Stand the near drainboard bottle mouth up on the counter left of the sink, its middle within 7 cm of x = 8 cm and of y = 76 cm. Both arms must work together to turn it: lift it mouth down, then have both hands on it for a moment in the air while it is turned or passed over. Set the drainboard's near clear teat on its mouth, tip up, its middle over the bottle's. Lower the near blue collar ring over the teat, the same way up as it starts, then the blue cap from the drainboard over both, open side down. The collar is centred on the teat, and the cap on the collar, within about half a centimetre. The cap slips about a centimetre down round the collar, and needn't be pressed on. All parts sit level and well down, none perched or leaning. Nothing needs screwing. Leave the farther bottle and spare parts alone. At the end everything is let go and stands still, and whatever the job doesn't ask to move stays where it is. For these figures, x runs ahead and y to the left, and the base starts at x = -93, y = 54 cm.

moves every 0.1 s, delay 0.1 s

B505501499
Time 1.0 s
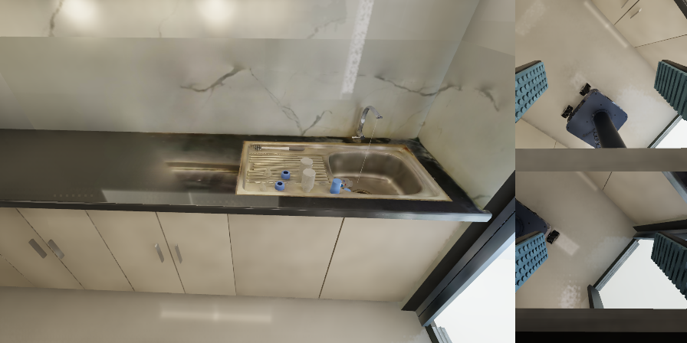C537 R625583313497596529577483561087 L375584313499596528575482564086 E500537

R502501499 B510503500
R502501499 B514504500
B517505500
B518506500
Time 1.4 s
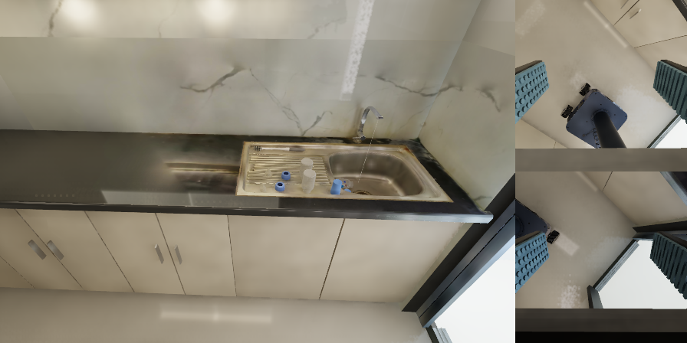C537 R621584312497596529578483561086 L372586313500596528575482564086 E500537

B518506500
B518506500
B518506500
B518506500
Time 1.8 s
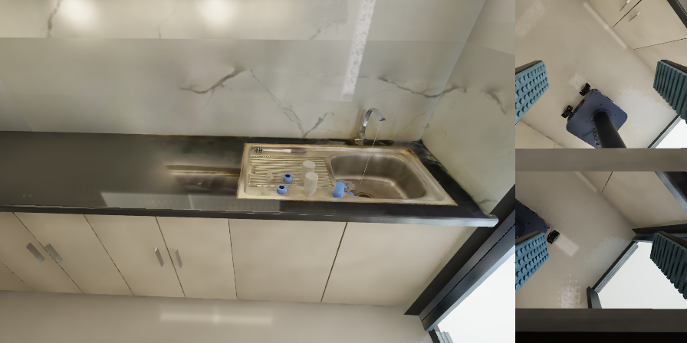C537 R622583314497596529577483561086 L373584314500596528575482564086 E500537

B518506500
B518506500
B518506500
B518506500
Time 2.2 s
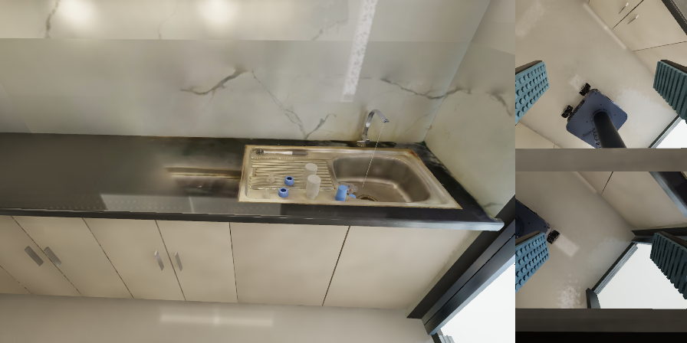C536 R621582316498596529579483560086 L371583321500596528576482562086 E500537

B518506500
B518506500
B518506500
B518506500
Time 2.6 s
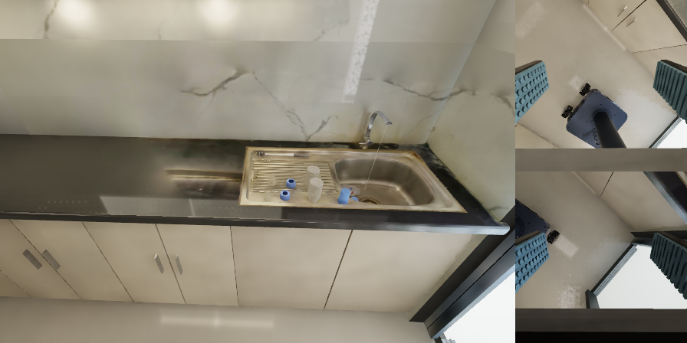C537 R625583315497596529577483561086 L375584314499596528575482564086 E500537

B518506500
B518506500
B518506499
B518506500
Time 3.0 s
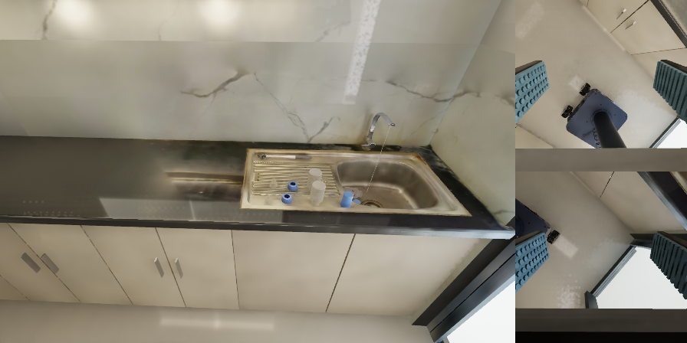C537 R620585310497596529577483561086 L371586310499596528575482564086 E500537

B518506500
B518506500
B518506500
B518506500
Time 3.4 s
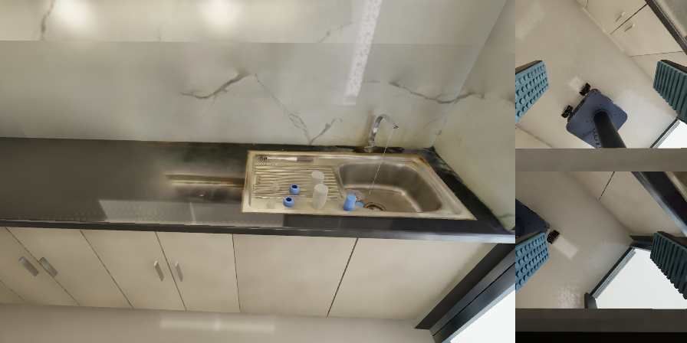C537 R622582310497596529577483562086 L373583308499596528574482564086 E500537

B518505500
B518505500
B518506500
B518506500
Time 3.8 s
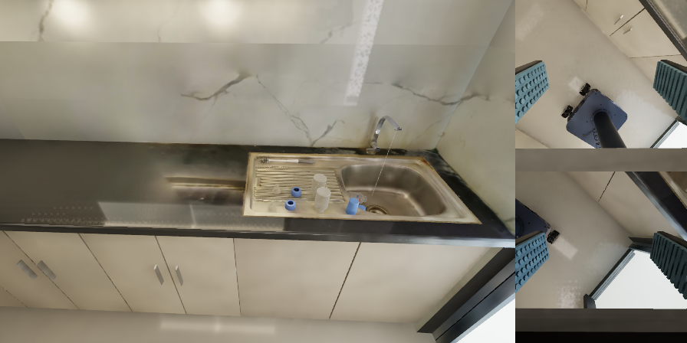C536 R625580314497596529577483562086 L375582312499596528574482565086 E500537

B518506500
B518506500
B518506500
B518506500
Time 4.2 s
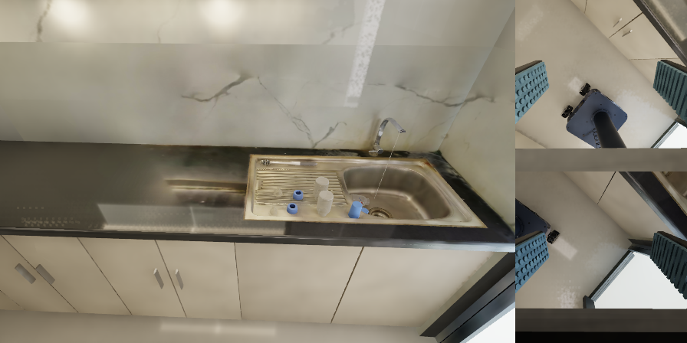C537 R625582308498596529578483560086 L375583312500596528576482562086 E500537

B518506500
B518506500
B518506500
B518506500
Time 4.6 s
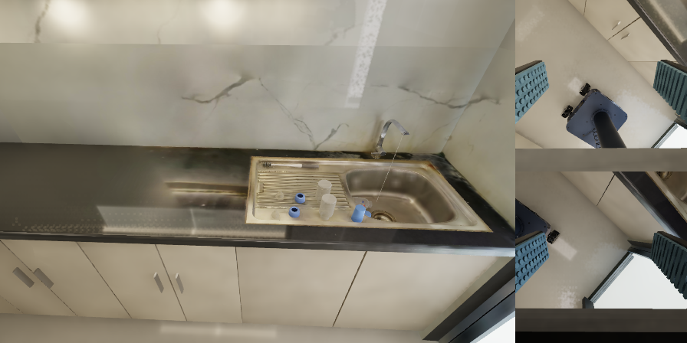C537 R624584312497596529577483561086 L375585312499596528575482564086 E500537

B518506500
B518506500
B518506500
B518506500
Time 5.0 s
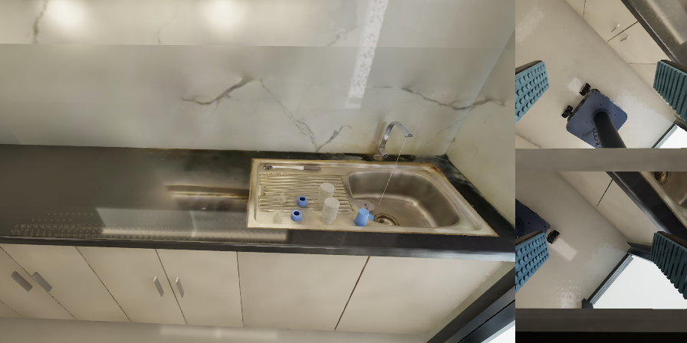C537 R623584313497596529578483561086 L374585314500596528575482563086 E500537

B518506500
B518506500
B518505500
B517505500
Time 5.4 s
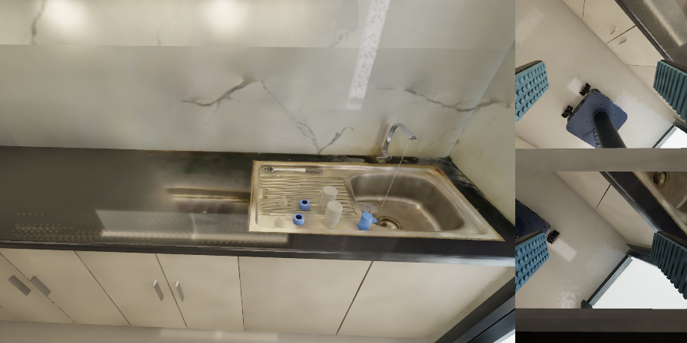C537 R624584312497596529577483561086 L375585311499596528575482564086 E500537

B517506500
B517506500
B518506500
B518506500
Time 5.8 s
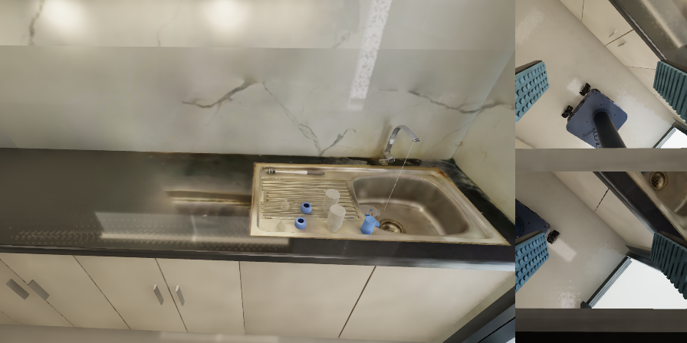C537 R621582317497596529576483563086 L372583312499596528574482565086 E500537

B518506500
B518506500
B518506500
B518506500
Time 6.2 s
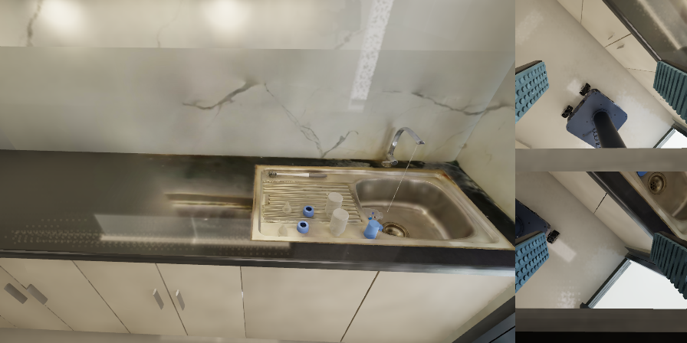C538 R623588311497596529578483561086 L373590312500596528575482564086 E500537

B518506500
B518506500
B518506500
B518506500
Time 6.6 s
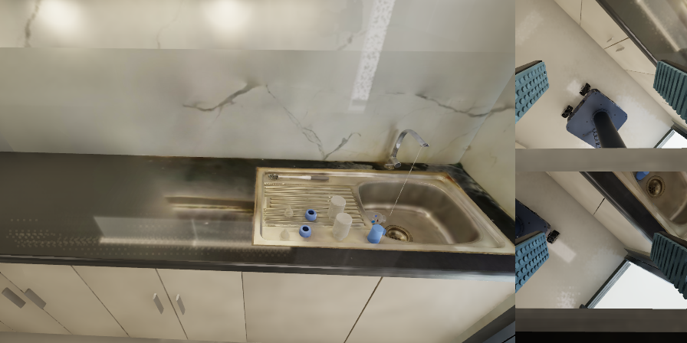C537 R625584315497596529577483561086 L375585316500596528575482564086 E500537

B518506500
B518506500
B518506500
B518505500
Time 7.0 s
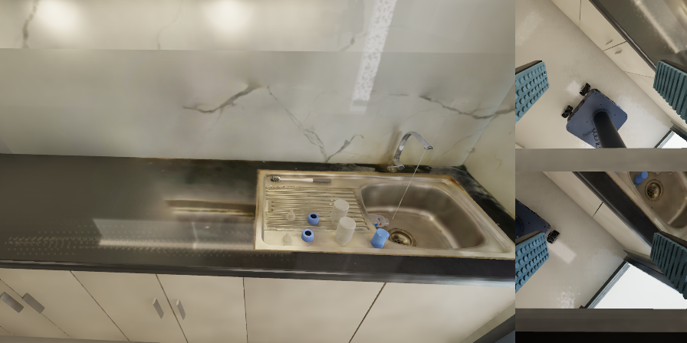C537 R624583314497596529577483562086 L374584311499596528574482565086 E500537

B518505500
B518506500
B518506500
B518506500
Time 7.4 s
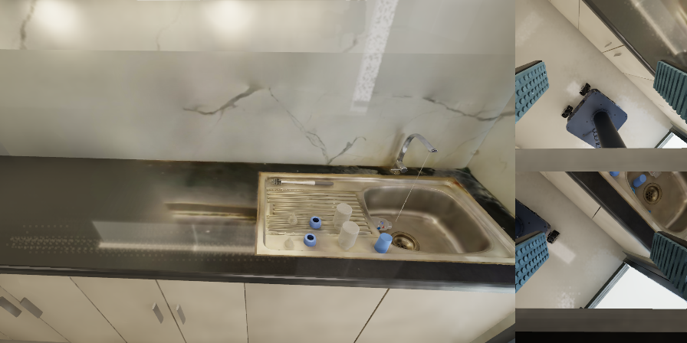C537 R624584312497596529577483561086 L374585311499596528575482564086 E500537

B518506500
B518506500
B518506500
B518506500
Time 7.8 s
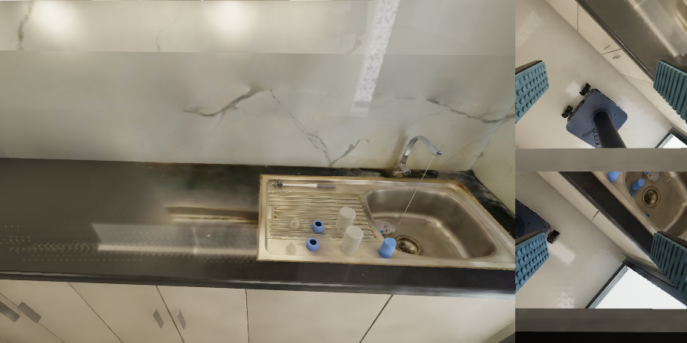C538 R624582312497596529577483562086 L374583310499596528574482564086 E500537

B518506500
B518506500
B518506500
B518506500
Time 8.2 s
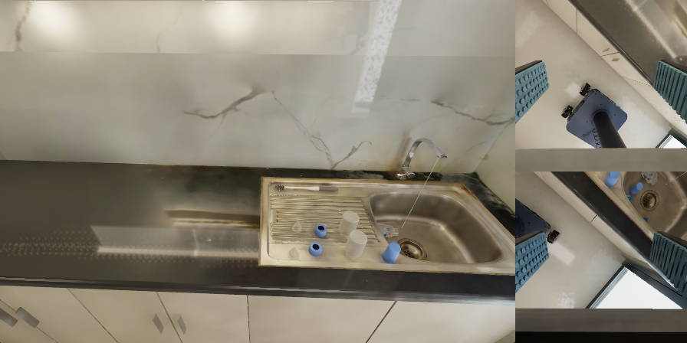C537 R624583314497596529577483561086 L374584313499596528575482564086 E500537

B518506500
B518506500
B518506500
B518506500
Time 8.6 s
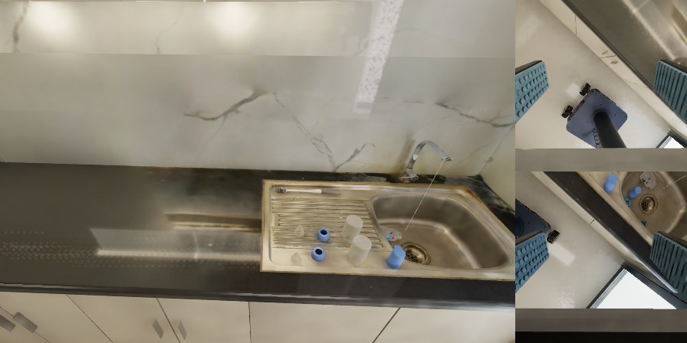C536 R623581313497596529578483561086 L374582314500596528575482563086 E500537

B518506500
B518506500
B518506500
B518505500
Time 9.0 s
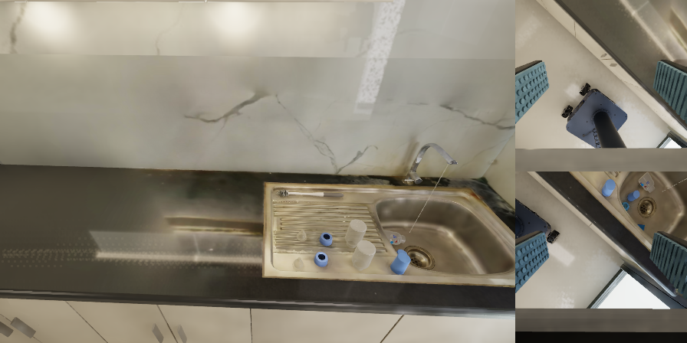C537 R622581309497596529577483562086 L373582307499596528574482565086 E500537

B518505500
B518506500
B518506500
B518506500
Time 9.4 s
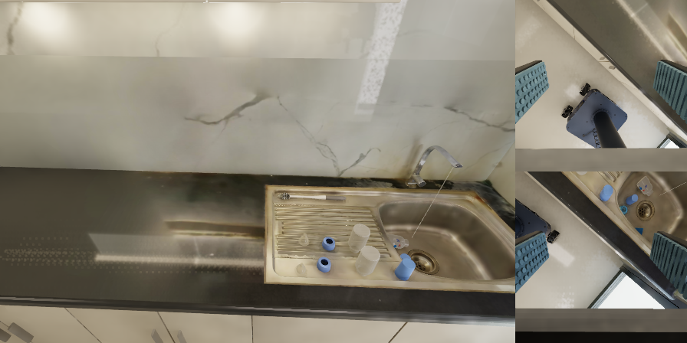C537 R625587315497596529577483561086 L376588314499596528575482564086 E500537

B518506500
B518506500
B518506500
B518506500
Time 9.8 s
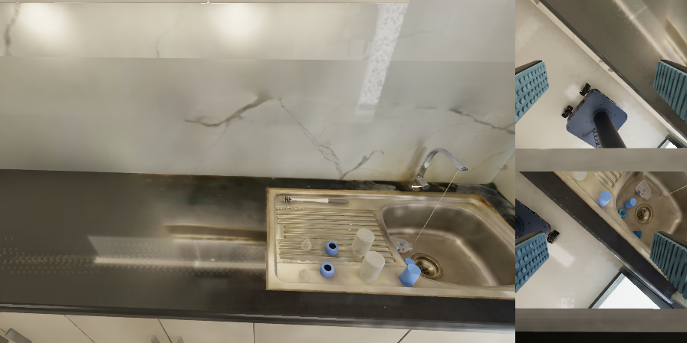C537 R620583315497596529578483561086 L371584317500596528575482563086 E500537

B518506500
B518506500
B517506500
B517506500
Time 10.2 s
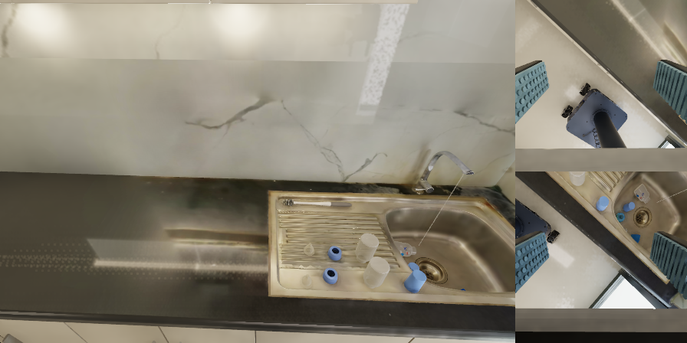C537 R625583308497596529578483561086 L375584309500596528575482563086 E500537

B518506500
B518506500
B518506500
B518506500
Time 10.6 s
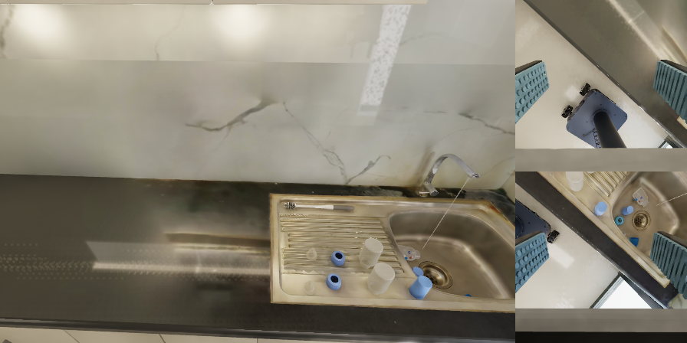C537 R622580312497596529577483562086 L372581311499596528574482564086 E500537

B518506500
B518505500
B518505500
B518506500
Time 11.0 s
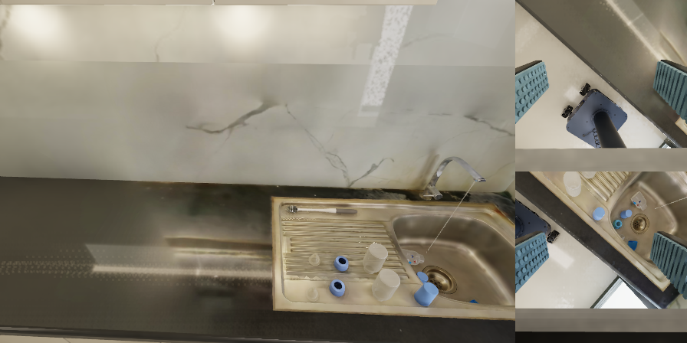C538 R624586311497596529577483561086 L374587311500596528575482564086 E500537

B518506500
B518506500
B518506500
B518506500
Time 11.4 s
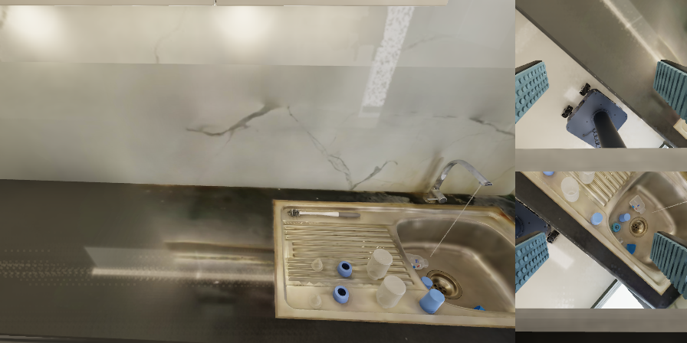C537 R623584314497596529577483562086 L374585312499596528574482564086 E500537

B518506500
B518506500
B518506500
B518506500
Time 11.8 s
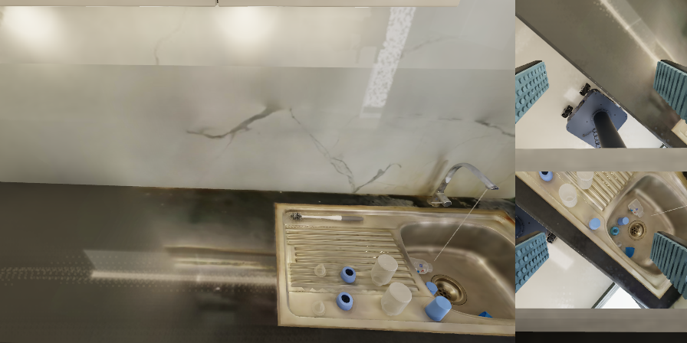C538 R625585310498596529578483560086 L376586314500596528576482562086 E500537

B518506500
B518506500
B518506500
B518506500
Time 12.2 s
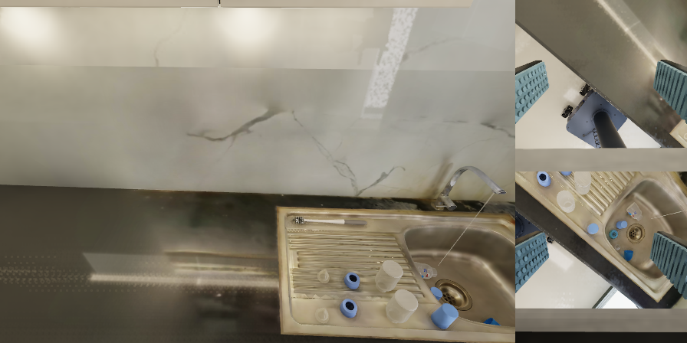C537 R625584311497596529578483561086 L376585312500596528575482564086 E500537

B513504500
B508503500
hold
hold
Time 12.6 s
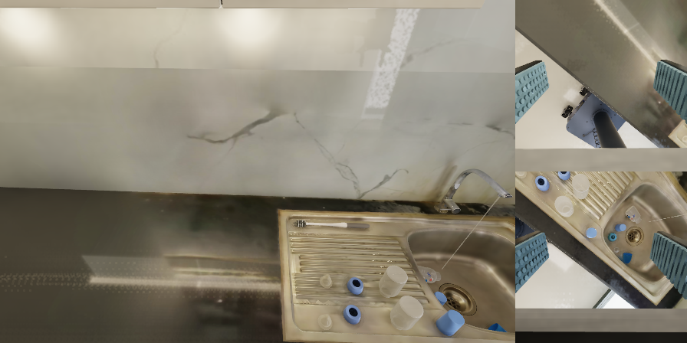C539 R622583311498596529578483560086 L373584314500596528576482563086 E498540

hold
hold
E414577
E414577
E460530
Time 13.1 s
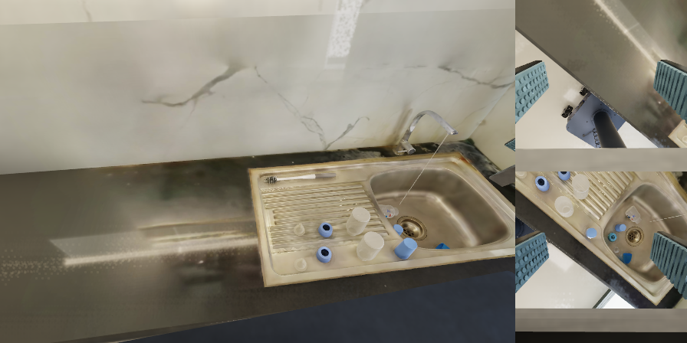C547 R610583330493596528566483573086 L364584290495596528564482575086 E490547

E493503
hold
hold
R496506500
R493512500498500499500
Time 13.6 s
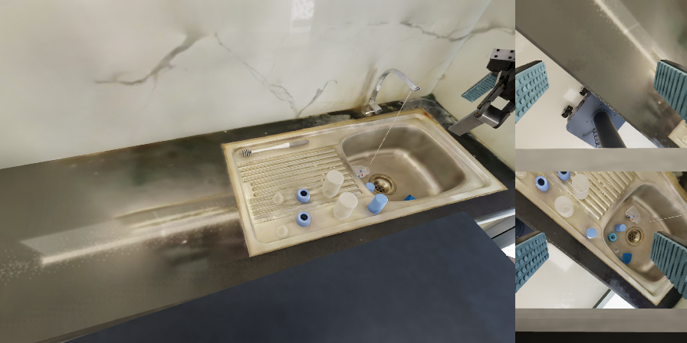C553 R595581344489596527555483582086 L359581267491596527552482584086 E483553

R488524500496500498500
R483534499495499498500
R478544499493499497500
R474549499492500497500
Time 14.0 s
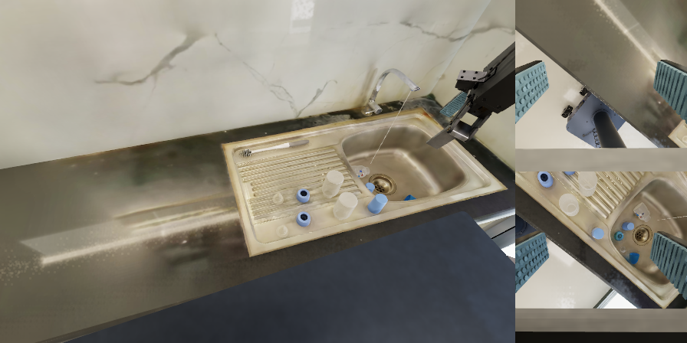C553 R588595344491598520555488583086 L359581267491596527552482584086 E483553

R474551498492499497500
R474552498492498497500
R474552498492499497500
R474552498492499496500
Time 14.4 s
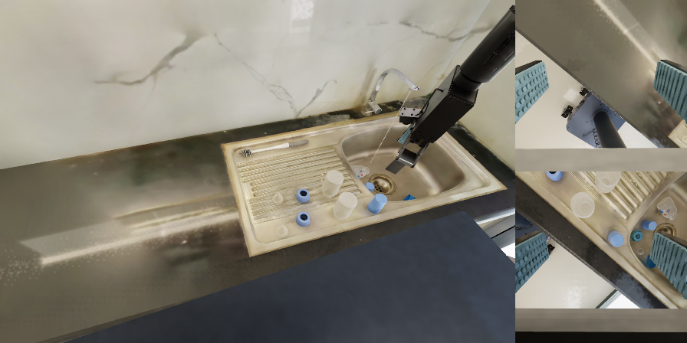C553 R577616343496600508553495584086 L359581267491596527552482584086 E483553

R476552498493499497500
R479554497494499498500
R484548497497499498500
R488542498
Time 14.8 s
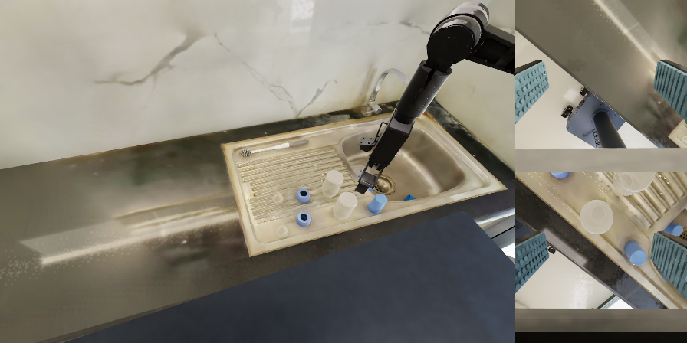C553 R568638343499600501553500585086 L359581267491596527552482584086 E483553

R493530499
R496519499
R498509500
R500502500
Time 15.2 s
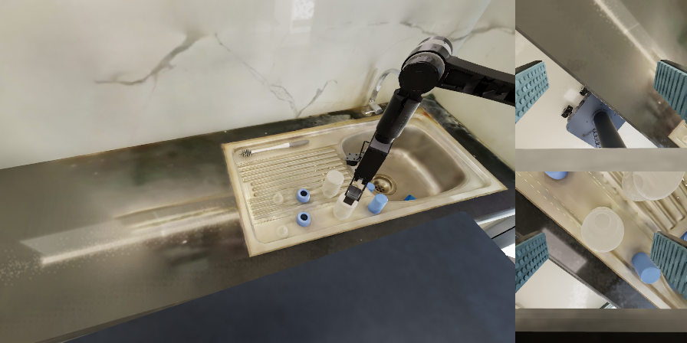C553 R566647342500600500553500585086 L359581267491596527552482584086 E483553

R500500500
hold
R500506500
R500511501
R501521501499500500495
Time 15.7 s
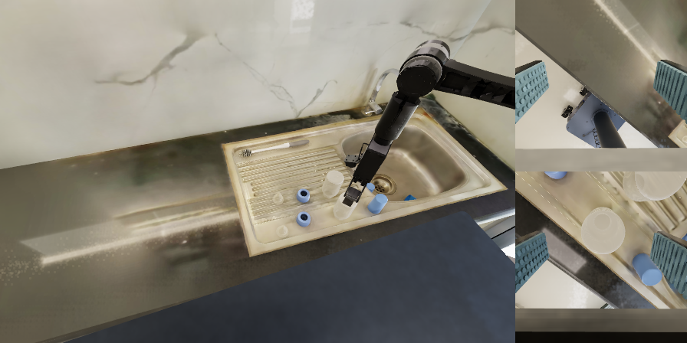C553 R566649343500600501553500585086 L359581267491596527552482584086 E483553

R501530501499500500495
R501530501500500500495
R501527500500500500490
R501518500499500500490
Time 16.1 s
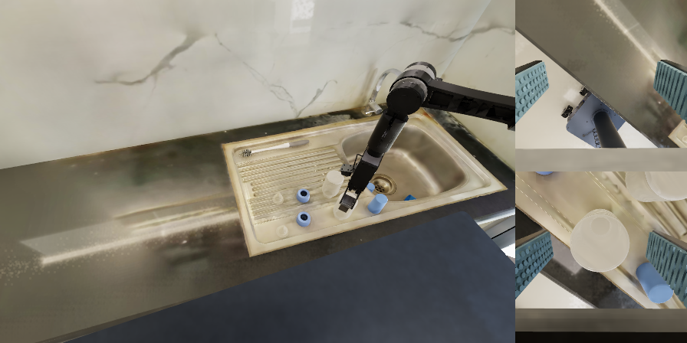C553 R566661344499600500553500585078 L359581267491596527552482584086 E483553

R500510499499500500490
R500504499500500500490
R500501500500499500490
R500500500500500500490
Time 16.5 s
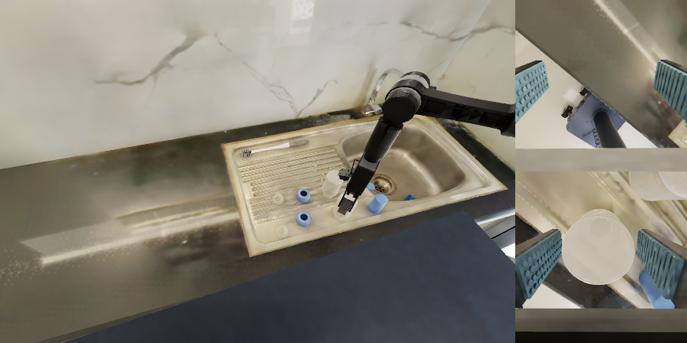C553 R566664343499600500553501585062 L359581267491596527552482584086 E483553

R500500500500500500490
R500500500500500500490
R500500500500500500490
R500500500500500500490
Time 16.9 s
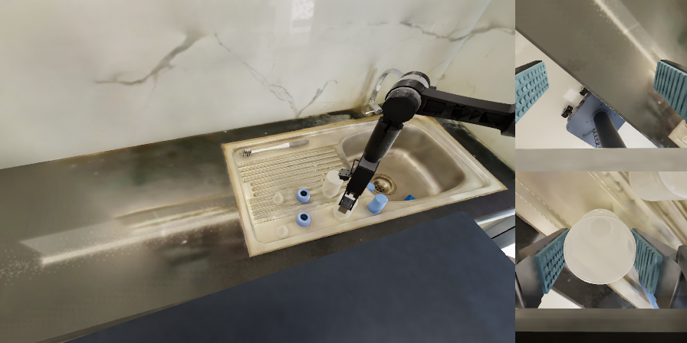C553 R566664343499600500553501585051 L359581267491596527552482584086 E483553

R500500500500500500495
R500494500500500500495 L505503502499500497500
R500488499500500500495 L510505505499499494500
R500476499500500500505 L519509510498498488500
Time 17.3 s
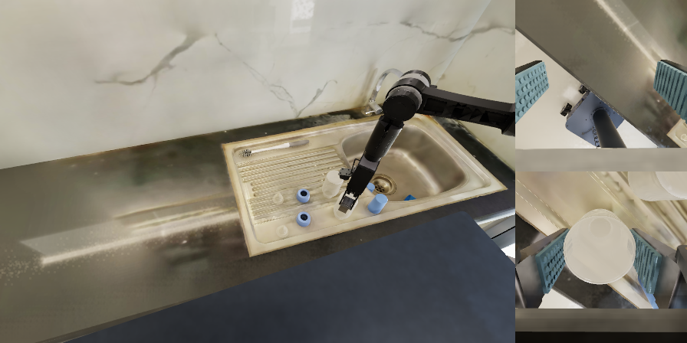C553 R566662343500600500553501585051 L360582268493596526551481584086 E483553

R500465499 L528514515497498482500
R493459498500500503500 L536518518496497477500
R486456498499500506500 L541520520495497475500
R472461497497500511500 L542520522495497474500
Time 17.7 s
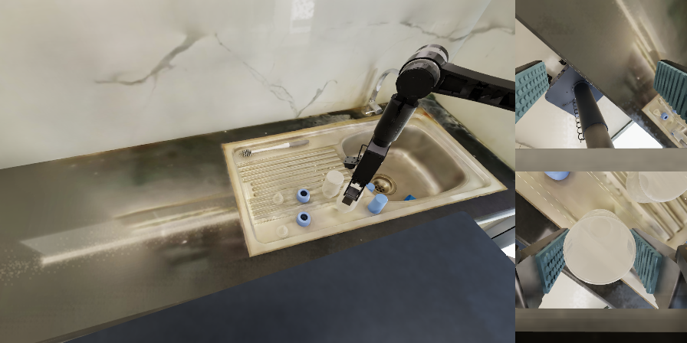C553 R563645342495600498552504585051 L375589276525594522538470587086 E483553

R459468494496500516500 L542520521495497474500
R449474493494500520500 L541520521495496474500
R442478492493500523500 L542521521494496473500
R439479492493501524500 L542521521494496473500
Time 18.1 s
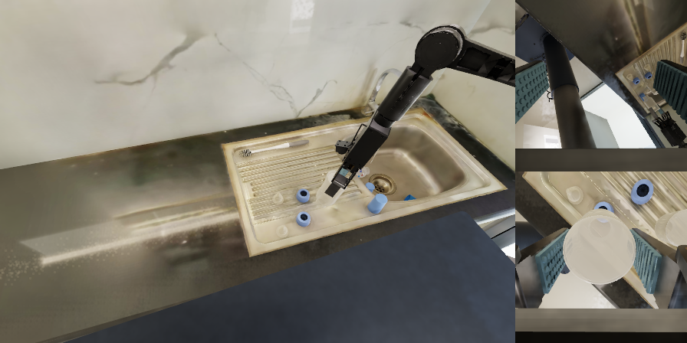C553 R542633339467594490548526584051 L393597286559578518519464591086 E483553

R440479491492501523500 L541520521495496474500
R440479491492500523500 L541519521495497474500
R439478491492500524500 L542520521494497473500
R439479491492500524500 L542520521494496473500
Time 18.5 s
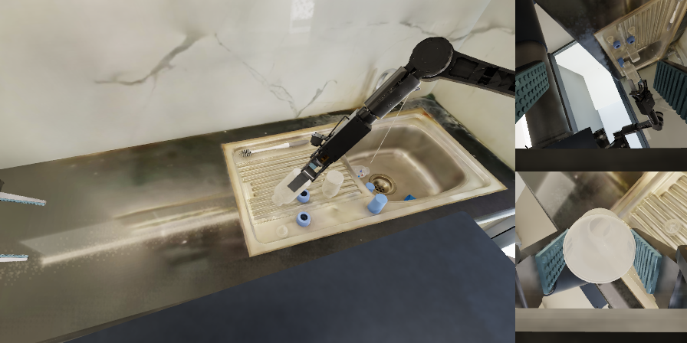C553 R516623335436574480534550580051 L411605296585550518501466594086 E483553

R441480491492500523500 L541520521494496474500
R443480491492501522500 L541520521494496474500
R447481491492501520500 L542519521494496473500
R460486493494500515500 L542519521494497473500
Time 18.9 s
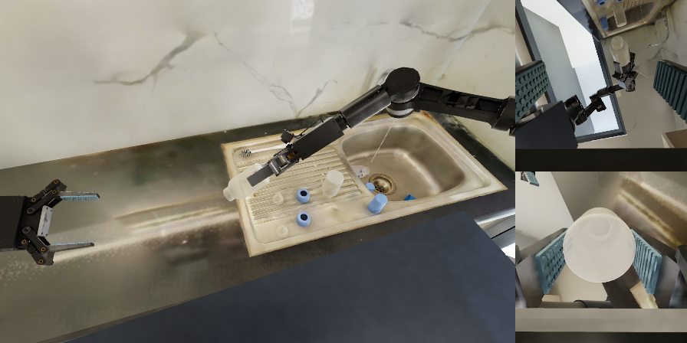C553 R491614331416547473514567573051 L428613306597515521483476596086 E483553

R471491494496500511500 L542519522494497473500
R485495496497500506500 L543519522494497474500
R495499499 L542518520495497474500
L541512518496497478500
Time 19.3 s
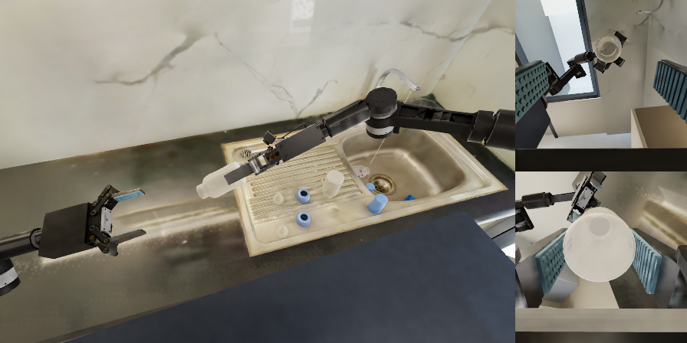C553 R484611330412537471507571570051 L442621315595484526472489596086 E483553

L541507518496498482500
L536499513498499489500
L530494510499500494500
L519495507
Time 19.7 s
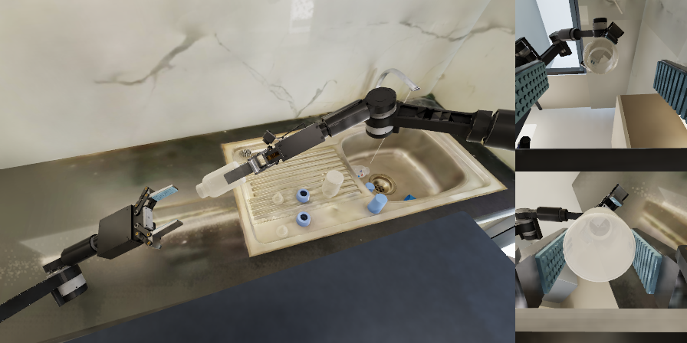C553 R484611330412537471507571570051 L458623322589464529469500595086 E483553

L512495503
L505497501
hold
hold
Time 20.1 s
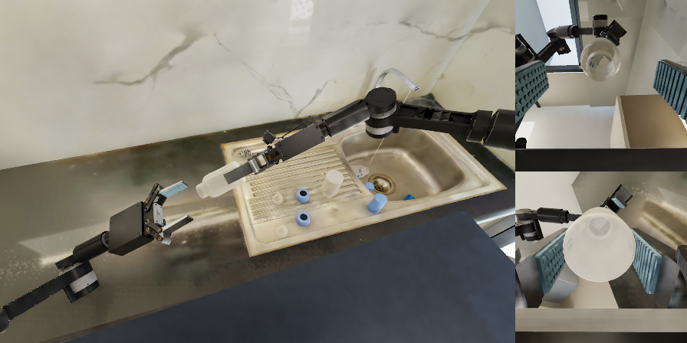C553 R484611330412537471507571570051 L462621323588463529469501595086 E483553

hold
L503499501
L507497502
L514493504
L519490506
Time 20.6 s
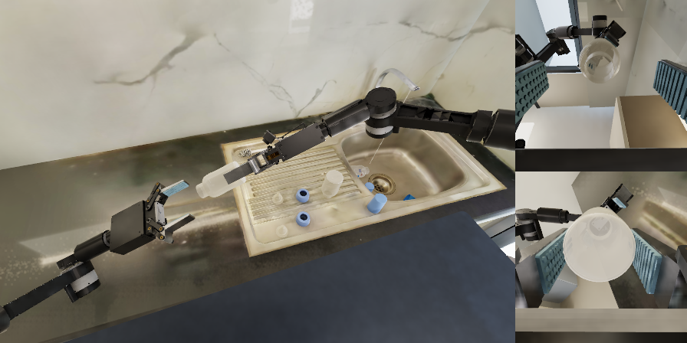C553 R484611330412537471507571570051 L465620324588463529469501595086 E483553

L523489507500500500495
L525489507500500500495
L523490506500500500495
L520491506500500500490
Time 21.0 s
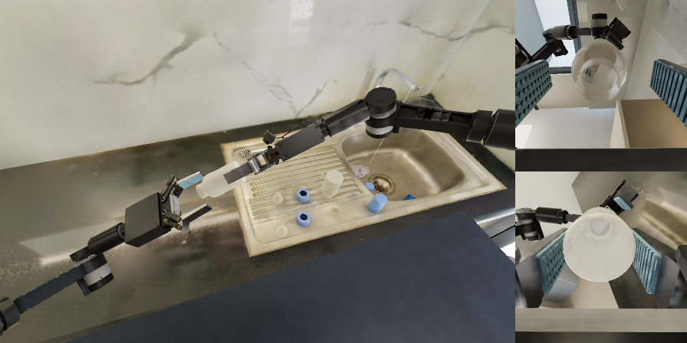C553 R484611330412537471507571570051 L475616327588463529469501595080 E483553

L513494504501500500490
L508497502501500500490
L504499501500500500490
L501499500500500500490
